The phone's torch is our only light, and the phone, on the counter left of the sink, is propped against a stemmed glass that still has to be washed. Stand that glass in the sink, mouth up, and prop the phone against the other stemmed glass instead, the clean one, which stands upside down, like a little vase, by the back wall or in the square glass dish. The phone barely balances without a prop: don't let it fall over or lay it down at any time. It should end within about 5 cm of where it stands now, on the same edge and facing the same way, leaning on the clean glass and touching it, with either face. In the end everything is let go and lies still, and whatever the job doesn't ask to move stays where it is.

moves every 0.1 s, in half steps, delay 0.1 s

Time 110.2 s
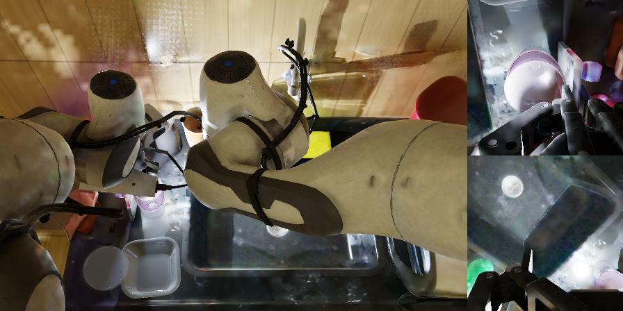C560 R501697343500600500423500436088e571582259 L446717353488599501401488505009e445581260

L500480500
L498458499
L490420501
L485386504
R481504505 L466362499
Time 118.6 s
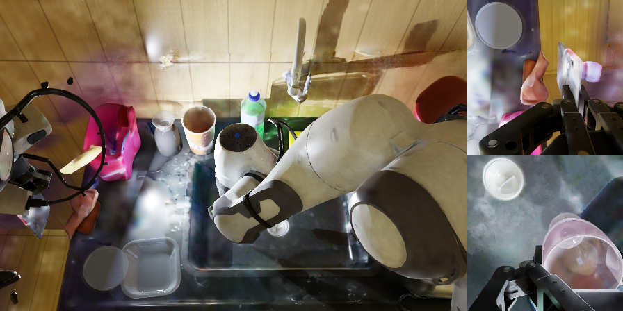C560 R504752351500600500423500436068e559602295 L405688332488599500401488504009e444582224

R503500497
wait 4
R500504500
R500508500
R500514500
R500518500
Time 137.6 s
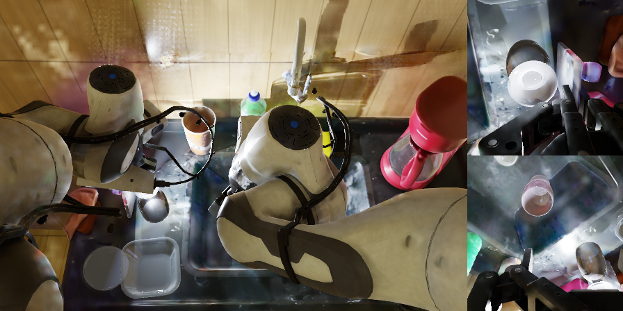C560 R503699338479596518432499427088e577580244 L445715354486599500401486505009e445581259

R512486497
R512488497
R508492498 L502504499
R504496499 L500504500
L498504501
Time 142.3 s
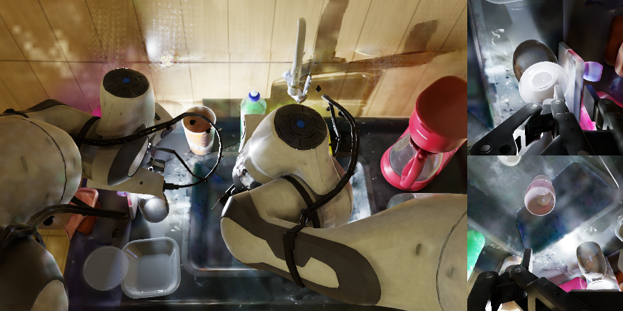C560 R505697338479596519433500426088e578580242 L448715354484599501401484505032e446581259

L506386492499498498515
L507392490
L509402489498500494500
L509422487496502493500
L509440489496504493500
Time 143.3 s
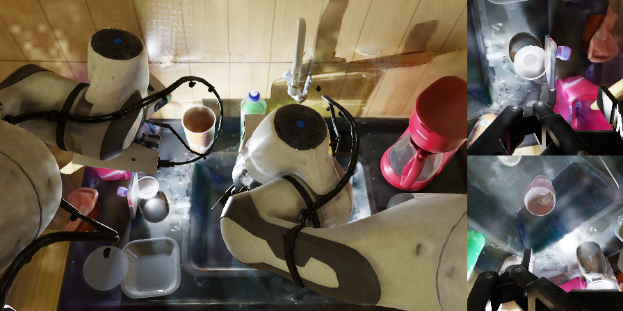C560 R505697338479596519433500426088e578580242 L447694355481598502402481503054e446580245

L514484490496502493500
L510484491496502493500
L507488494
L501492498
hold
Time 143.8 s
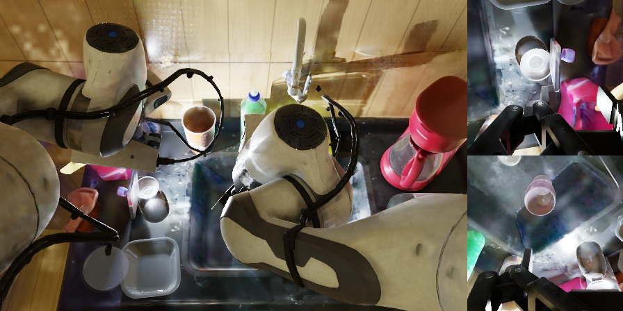C560 R505697338479596519433500426088e578580242 L449692353484599501401484504054e446580244

hold
hold
hold
hold
hold
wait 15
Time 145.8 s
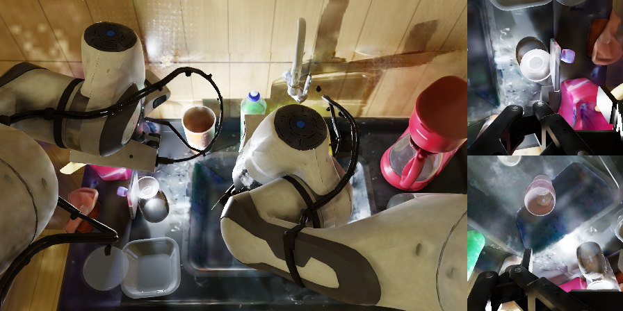C560 R505697338479596519433500426088e578580242 L448692353485599500401485505054e446580244

hold
hold
hold
hold
hold
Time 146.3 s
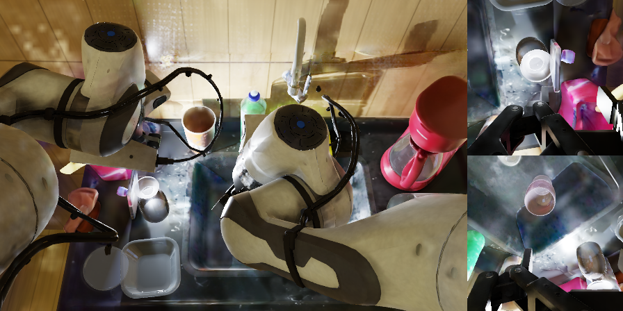C560 R505697338479596519433500426088e578580242 L448692353485599500401485505054e446580244

done
